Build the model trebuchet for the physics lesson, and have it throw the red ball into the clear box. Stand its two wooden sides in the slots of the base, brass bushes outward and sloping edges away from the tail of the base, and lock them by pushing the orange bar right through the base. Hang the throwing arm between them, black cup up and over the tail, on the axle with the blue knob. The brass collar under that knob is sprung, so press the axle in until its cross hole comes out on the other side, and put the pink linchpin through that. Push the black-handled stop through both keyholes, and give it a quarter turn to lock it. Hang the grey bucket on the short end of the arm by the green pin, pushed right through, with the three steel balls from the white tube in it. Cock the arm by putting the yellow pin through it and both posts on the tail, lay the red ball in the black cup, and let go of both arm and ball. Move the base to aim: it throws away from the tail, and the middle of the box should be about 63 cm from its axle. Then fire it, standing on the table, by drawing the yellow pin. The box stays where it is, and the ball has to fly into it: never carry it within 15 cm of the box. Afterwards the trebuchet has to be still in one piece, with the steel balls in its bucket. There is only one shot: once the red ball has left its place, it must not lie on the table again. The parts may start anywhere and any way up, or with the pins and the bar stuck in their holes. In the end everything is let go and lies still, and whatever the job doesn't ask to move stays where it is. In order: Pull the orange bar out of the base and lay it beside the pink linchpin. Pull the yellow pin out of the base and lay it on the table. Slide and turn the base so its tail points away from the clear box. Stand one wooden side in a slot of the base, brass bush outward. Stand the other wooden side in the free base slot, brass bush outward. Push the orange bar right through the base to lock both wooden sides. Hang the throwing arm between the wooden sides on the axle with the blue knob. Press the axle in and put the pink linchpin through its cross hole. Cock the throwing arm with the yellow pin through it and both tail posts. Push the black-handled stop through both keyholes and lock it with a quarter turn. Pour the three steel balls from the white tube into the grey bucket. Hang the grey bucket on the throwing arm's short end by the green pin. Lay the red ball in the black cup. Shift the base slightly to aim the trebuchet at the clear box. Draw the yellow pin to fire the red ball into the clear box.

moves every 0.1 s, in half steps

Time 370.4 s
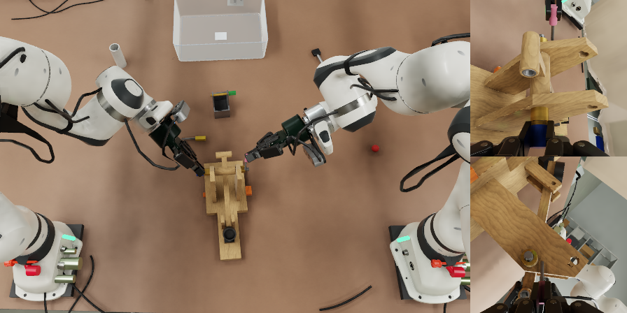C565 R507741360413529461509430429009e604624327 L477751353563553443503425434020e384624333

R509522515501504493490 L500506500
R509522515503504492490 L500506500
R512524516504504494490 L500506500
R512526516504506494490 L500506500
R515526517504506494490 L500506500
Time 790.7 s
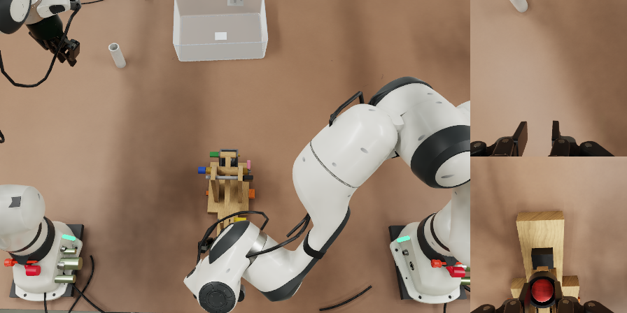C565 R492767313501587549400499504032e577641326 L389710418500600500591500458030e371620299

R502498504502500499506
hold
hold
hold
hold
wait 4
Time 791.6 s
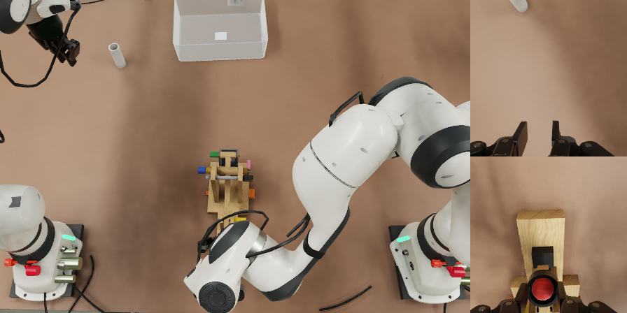C565 R493767313501587549400499504035e577641326 L389710418500600500591500458030e371620299

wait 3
R500494496
R499488494
R499474485
R501460478
R509436478497504499500
R519418480497508499500
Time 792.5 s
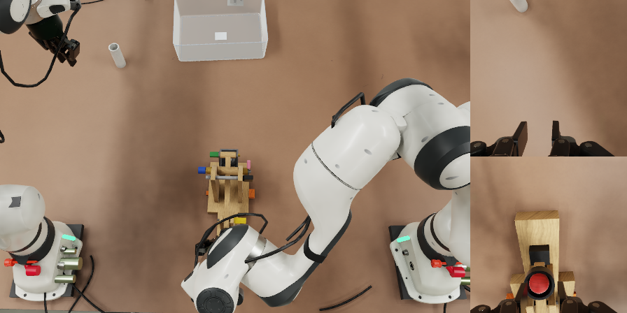C565 R491762310501587550400498505035e578639325 L389710418500600500591500458030e371620299

R537404498495518498500
R550396516493524499500
R567402544490534498500
R582410565490540498500
R590428575490542498500
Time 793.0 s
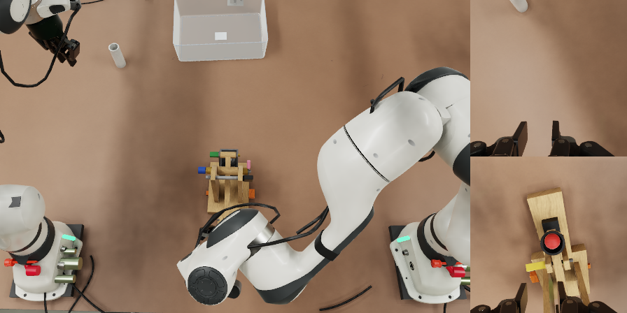C565 R498746314509589545403498525035e588631323 L389710418500600500591500458030e371620299

R594442573491542500500e602436459
R582458557493534499500e585448456
R580466553492532502500
R578470554491534504500
R568476550492530506500
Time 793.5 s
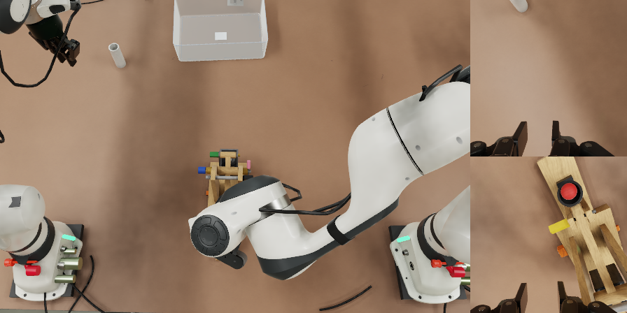C565 R511738325521590537412500548035e600624318 L389710418500600500591500458030e371620299

R567478557493532508500
R568480561494536510500
R559484550494530510500
R561484555494532510500
R567484557492536511500
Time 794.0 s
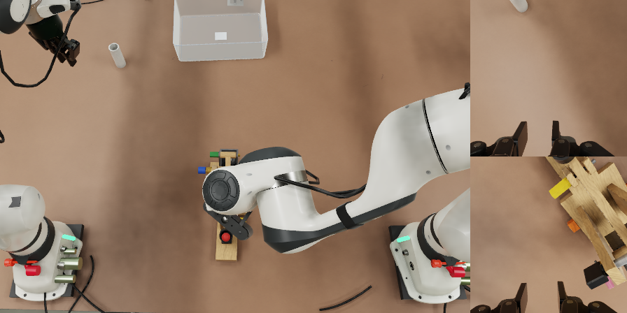C565 R521734335527592530425500566035e609620312 L389710418500600500591500458030e371620299

R558488548494530510500
R560486553494532511500
R564486556493536514500
R555490547494530511500
R559488554495534513500
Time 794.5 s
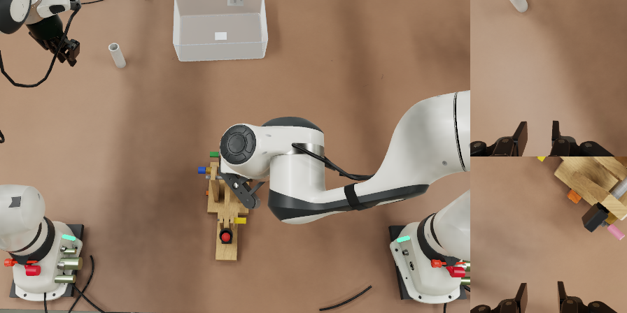C565 R531730345530593521442501581035e616618306 L389710418500600500591500458030e371620299

R562488557495536513500
R553492548495532513500
R556490553495534513500
R561490555496536515500
R553492546497532512500
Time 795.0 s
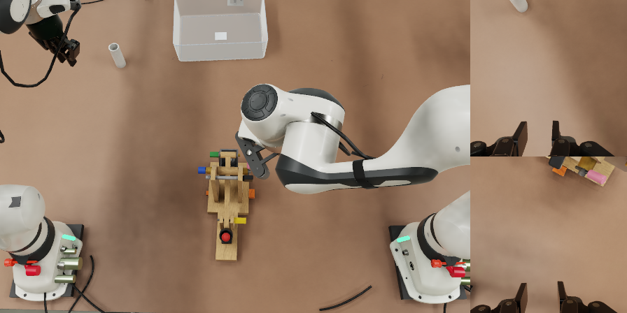C565 R541728355530595512461500592035e621617303 L389710418500600500591500458030e371620299

R557490551498534514500e535498470
R560490553498538514500
R551492542500534513500
R554490543500538513500
R556490544500542513500
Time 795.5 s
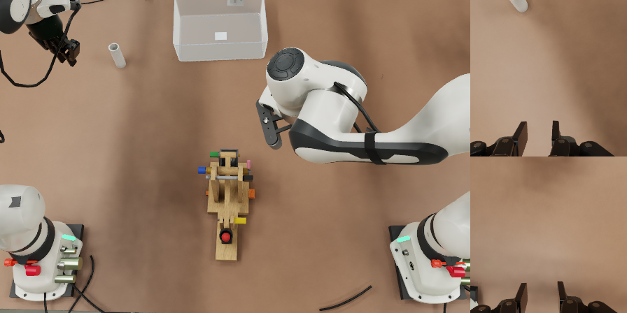C565 R551725365527596506481500598035e625617301 L389710418500600500591500458030e371620299

R551492538500536513500
R557490546500540513500
R562488548500542513500
R552490540499536512500
R556488544500540513500
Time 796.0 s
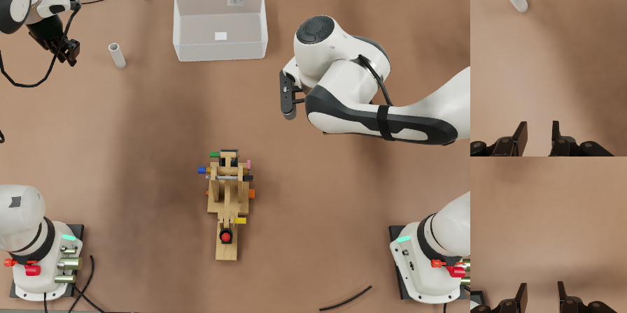C565 R561722375523597500503499600035e627617299 L389710418500600500591500458030e371620299

R559488545501542513500
R553490537501538511500
R556488540501540511500e519500489
R558486543501542513500e518500491
R550488536501538511500
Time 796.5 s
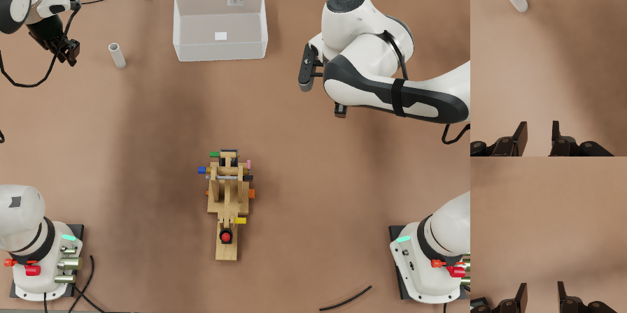C565 R571720385518598496526499597035e629617299 L389710418500600500591500458030e371620299

R554488541502538510500
R556486544503542512500
R547486538502536510500
R551484547503540512500
R551482551504542514500
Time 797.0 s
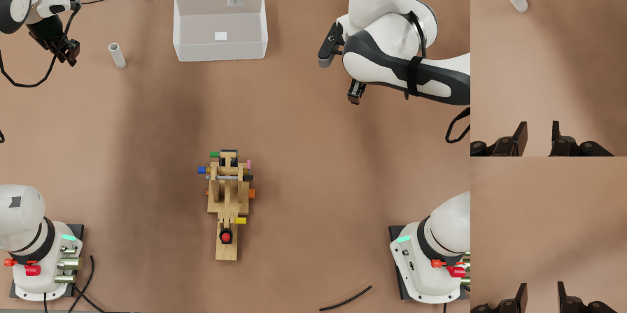C565 R582717393514599494547499588035e631617300 L389710418500600500591500458030e371620299

R541484545503536512500
R545482549506540513500
R548482555506542513500
R538486548505536511500
R543486555506540513500
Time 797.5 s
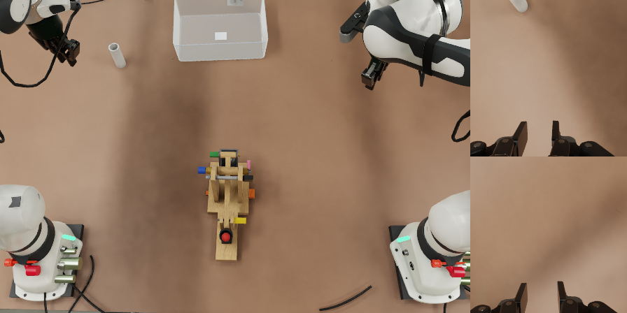C565 R592714402509599494565498576035e631617301 L389710418500600500591500458030e371620299

R545486563508542512500
R535490556508536512500
R536490558508536512500e507498523
R532492558507534510500e506498526
R531494556507532510500
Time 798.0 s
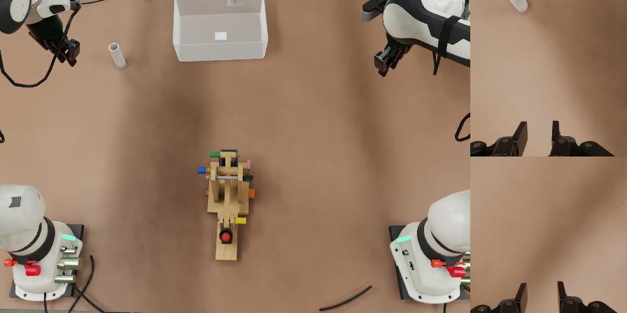C565 R601711410504600496580499560035e632617302 L389710418500600500591500458030e371620299

R520496548506526508500
R516498543505522506500
R512500539505520506500
R513500538505518506500
R514500535505516506500
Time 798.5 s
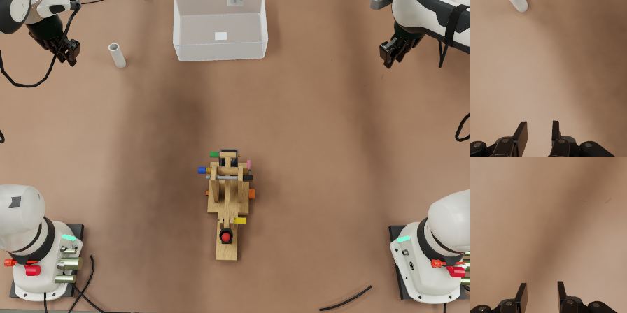C565 R605710415503600497586499551035e633616305 L389710418500600500591500458030e371620299

R514500535505514506500
R510502531504512505500
R507502530504512505500
R507502530504512505500
R509502529504512505500
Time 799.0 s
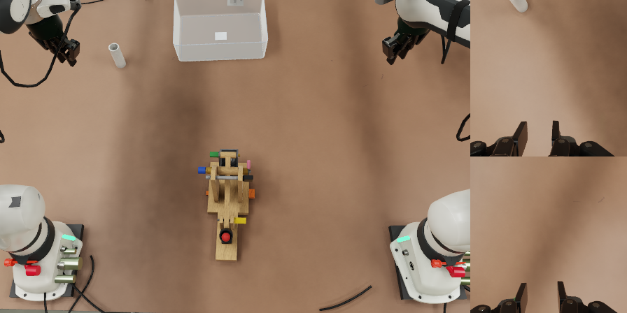C565 R607709417502600498589499546035e632616306 L389710418500600500591500458030e371620299

R507502525504510505500
R504502522504506505500
R502502519504504505500
R500504518504504505500
R501504517504504505500
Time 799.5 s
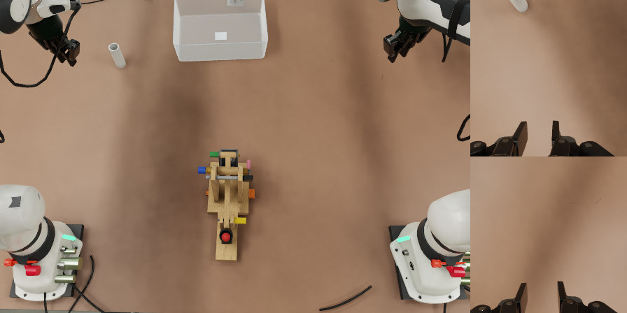C565 R608709418502600499590499544035e632616306 L389710418500600500591500458030e371620299

R501504515504504505500
R498504510
R495502504
R495502498
R496500497
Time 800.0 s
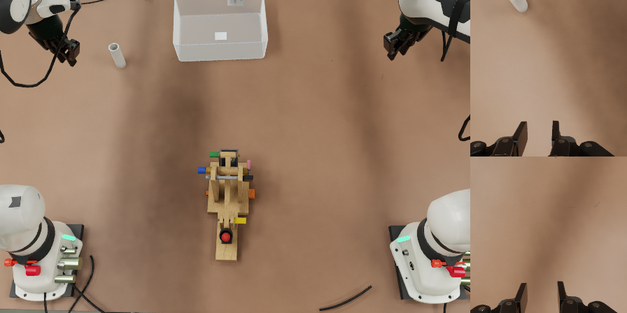C565 R608709420500600500591500542035e632616307 L389710418500600500591500458030e371620299

R498500496
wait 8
L503500501e499500503
L510502498e497500504
L522502494498500501500e496498506
L538504491497498504500e491498509
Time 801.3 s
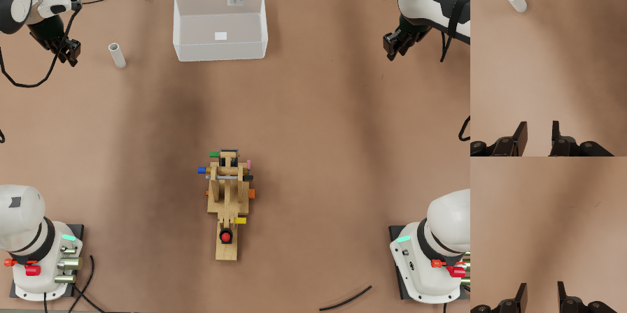C565 R608710420500600500591500543035e632616307 L389710418500600500591500458030e371620299

L551508487495496504500e489498514
L563510484494496507500e487496519
L572512479494496510500e484496527
L579514476493494512500e484494532
L588514472493494514500e485494538
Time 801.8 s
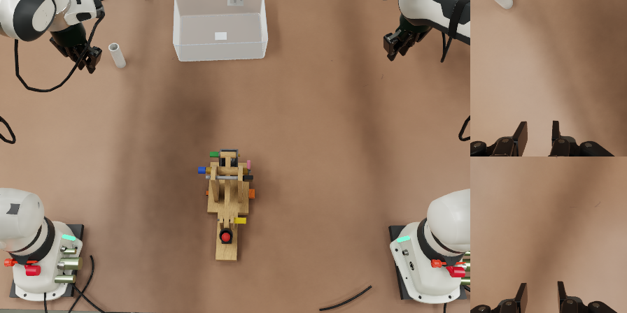C565 R608709420500600500590500543035e632616306 L401712413496600498591503460030e369620299

L596512470494492516500e488494545
L604512467497492517500e490494549
L609512460498492519500e496494553
L613512453500490520500e501496555
L615514448504490522500e509496556
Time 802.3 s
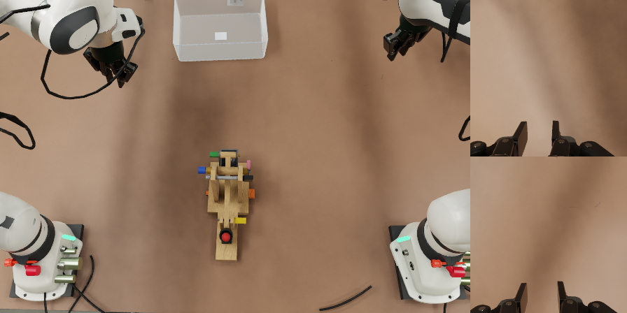C565 R608709420500600500590500543035e632616306 L423715402486599497593512464030e367619305

L617514443508490523500e516498557
L618514436513490523500e522500556
L617514429517490523500e529500553
L616514423521490521500e538502548
L616514417525490521500e546504542
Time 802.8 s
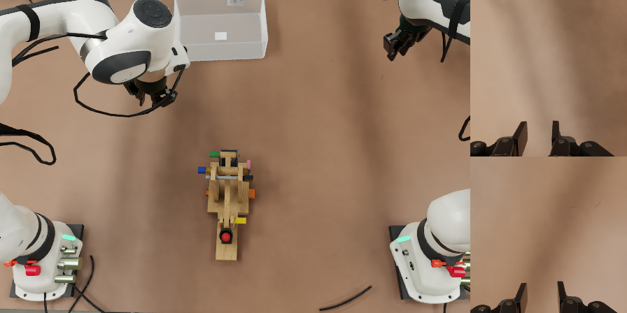C565 R608709420500600500590500543035e632616306 L445718386473596506592527471030e369619311

L613512411530490517500e552506535
L611512406534490515500e557506528
L609510402538490511500e561508522
L604508398541492507500e564510514
L600506393543494502500e564512505
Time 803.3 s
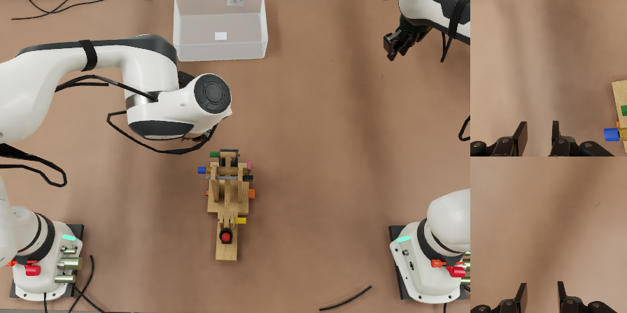C565 R608709420500600500590500543035e632616306 L464721365467591526591538483030e376620313

L596502389543494497500e565512498
L591500384545496492500e564514490
L585498380545496488500e562514482
L582498378543498484500e561516476
L575496377542500480500e558516468
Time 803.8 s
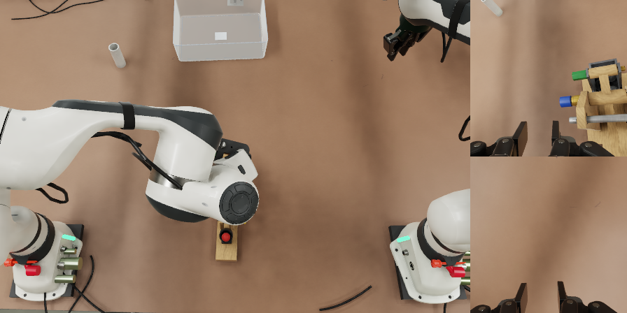C565 R608709420500600500590500543035e632616306 L478721340473583549594534494030e384621310

L568494377541500479500e555518463
L562492382539500475500e550518456
L555492386536502474500e544518453
L549490393533502471500e540518453
L544490400529502473500e533516453
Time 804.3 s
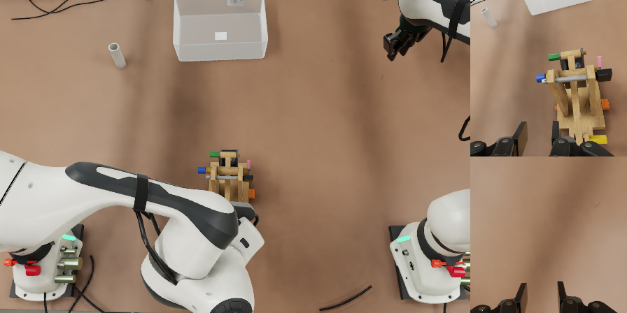C565 R608709420500600500590500543035e632616306 L487720316487574566598518498030e390623303

L538488407525502473500e528516456
L532488418523502474500e524516458
L529490429520502477500e520514462
L524490442517502481500e518512467
L522492457513502485500e516512473
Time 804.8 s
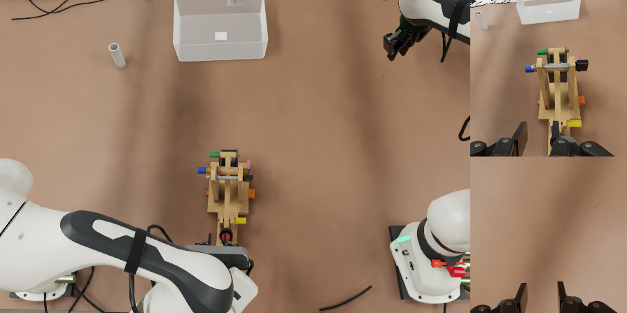C565 R608709420500600500590500543035e632616306 L490719300500567574600504497030e391625297

L519494474510502489500e515510480
L516494488508500494500e513508485
L514494496505500497500
L513494499
L513496499
L513496499
L512496497
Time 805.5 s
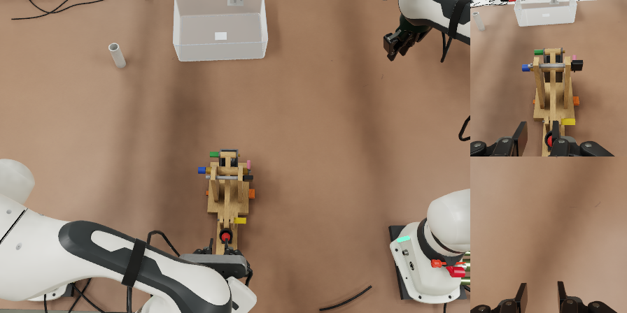C565 R608709420500600500590500543035e632616306 L491718298502566575600501497030e392625295

L510498498
L507500497
L505500497
hold
hold
